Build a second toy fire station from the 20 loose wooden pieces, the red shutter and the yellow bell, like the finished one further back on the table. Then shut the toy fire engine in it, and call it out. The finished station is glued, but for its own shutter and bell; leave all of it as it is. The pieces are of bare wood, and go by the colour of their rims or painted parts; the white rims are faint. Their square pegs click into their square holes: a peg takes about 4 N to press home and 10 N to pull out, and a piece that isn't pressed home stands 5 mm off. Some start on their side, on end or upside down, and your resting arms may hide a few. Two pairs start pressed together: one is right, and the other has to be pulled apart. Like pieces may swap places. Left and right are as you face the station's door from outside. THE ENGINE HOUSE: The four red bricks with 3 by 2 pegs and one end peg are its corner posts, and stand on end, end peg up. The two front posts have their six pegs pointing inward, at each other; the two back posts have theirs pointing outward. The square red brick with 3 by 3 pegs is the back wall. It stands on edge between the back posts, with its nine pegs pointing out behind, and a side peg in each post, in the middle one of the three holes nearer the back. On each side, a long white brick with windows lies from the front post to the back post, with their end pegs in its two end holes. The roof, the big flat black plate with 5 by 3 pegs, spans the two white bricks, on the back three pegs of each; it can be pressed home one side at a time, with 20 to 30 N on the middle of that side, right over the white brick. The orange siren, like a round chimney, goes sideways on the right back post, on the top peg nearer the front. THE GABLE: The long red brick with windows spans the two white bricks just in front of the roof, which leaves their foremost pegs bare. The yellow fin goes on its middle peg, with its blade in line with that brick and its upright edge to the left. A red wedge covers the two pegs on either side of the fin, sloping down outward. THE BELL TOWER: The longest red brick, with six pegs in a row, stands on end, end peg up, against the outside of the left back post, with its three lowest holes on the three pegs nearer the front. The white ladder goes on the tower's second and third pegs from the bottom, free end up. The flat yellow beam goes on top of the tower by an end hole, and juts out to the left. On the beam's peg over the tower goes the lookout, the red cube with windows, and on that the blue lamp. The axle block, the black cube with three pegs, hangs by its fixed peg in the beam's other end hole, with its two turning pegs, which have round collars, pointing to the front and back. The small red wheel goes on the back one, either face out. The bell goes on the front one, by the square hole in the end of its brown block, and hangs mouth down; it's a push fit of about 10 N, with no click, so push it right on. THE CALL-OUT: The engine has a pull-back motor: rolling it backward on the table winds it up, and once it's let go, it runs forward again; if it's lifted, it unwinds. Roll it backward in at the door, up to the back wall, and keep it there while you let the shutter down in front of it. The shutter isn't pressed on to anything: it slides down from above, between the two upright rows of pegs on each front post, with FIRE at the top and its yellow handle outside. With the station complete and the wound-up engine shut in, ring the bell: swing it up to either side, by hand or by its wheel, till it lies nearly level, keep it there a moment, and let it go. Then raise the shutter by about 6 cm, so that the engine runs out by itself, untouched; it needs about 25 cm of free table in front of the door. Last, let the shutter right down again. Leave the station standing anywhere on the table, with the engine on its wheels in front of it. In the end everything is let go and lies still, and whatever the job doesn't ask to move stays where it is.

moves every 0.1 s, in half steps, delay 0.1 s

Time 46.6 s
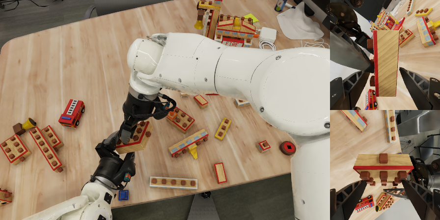C559 R471644317470591471478463410078e544554287 L467651316522537590543579457070e390604219

L501498504500500500460
L501496504500500500460
L499496504500500500460
L500502500498500500460
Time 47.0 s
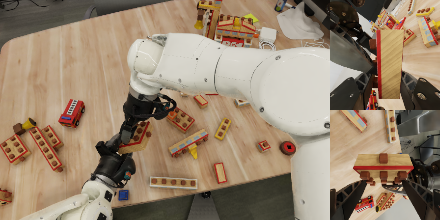C559 R471644317470591471478463410078e544554287 L467651316522536591543580458043e390604219

L500502500498500500460
L500502500498500500460
hold
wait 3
R498498500500500500514
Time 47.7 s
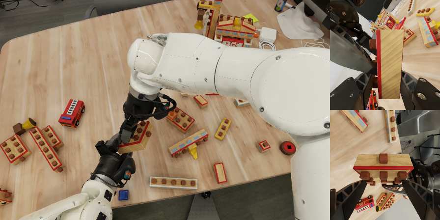C559 R471644317470591471478463410078e544554287 L467651317522537590543579457043e390604219

R498498500500500500512
R498500500500500500510
R506506501 L499490504
R506504501 L500492502
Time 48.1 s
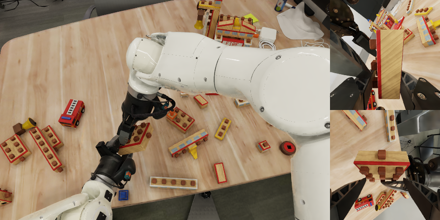C559 R470643317469590471478463410088e544553287 L467652316522538590543579456043e390604219

R504504501 L500494502
R509484506 L500496502
R514466511
R513462515
